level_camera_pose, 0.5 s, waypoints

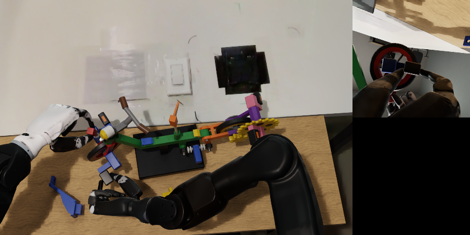R -161 1002 229, -43 38 82, -80 27 -54, 21, tips 15 89 169, 14 129 188, 6 91 124, -8 97 116, -31 110 118. L -187 926 316, 67 75 0, 16 -15 97, 14, tips -11 101 162, -12 141 168, -3 110 116, 11 112 111, 35 114 109. Camera 1118, 0 94 35, 100 0 0
R460751307457538582420527446021t500500500i500500500m500500500r500500500l500500500 L453731329567575500516485597014t500500500i500500500m500500500r500500500l500500500

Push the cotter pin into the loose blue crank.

R460751307457538582420527446000t500499500 L453733329565576500517486597000
